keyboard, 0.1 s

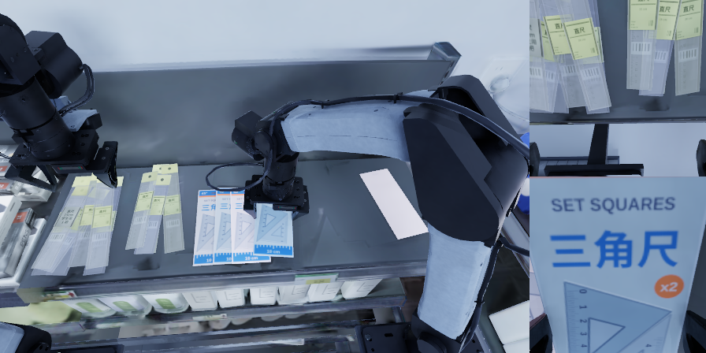R 33 543 326, -2 100 -4, 100 2 -3, 81. L -302 402 298, 0 100 -2, 100 0 7, 97. Camera 588, 2 79 62, 100 -2 0

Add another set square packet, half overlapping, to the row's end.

R> f5 w1 x5
